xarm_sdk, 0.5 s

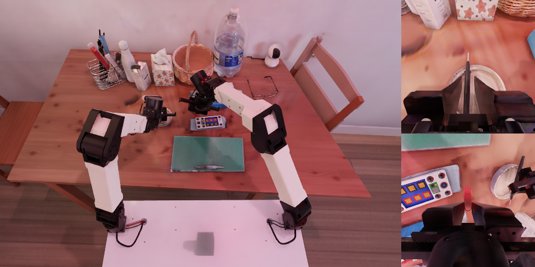R 439 40 91, 23 34 -91, 4 93 36, 11. L 472 199 47, 74 3 -67, 2 -100 -1, 19. Camera -165 32 923, 51 -2 -86, -1 -100 2
right.set_servo_cartesian([439.4, 39.6, 91.5, 158.3, 11.4, 172.8])
right.set_gripper_position(107)
left.set_servo_cartesian([471.7, 198.9, 47.3, -178.8, -47.6, 0.3])
left.set_gripper_position(181)

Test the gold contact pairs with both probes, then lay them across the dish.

right.set_servo_cartesian([447.1, 70.7, 88.6, 160.4, 21.1, 171.5])
right.set_gripper_position(0)
left.set_servo_cartesian([460.6, 244.4, 82.5, -179.4, -47.6, 0.7])
left.set_gripper_position(459)
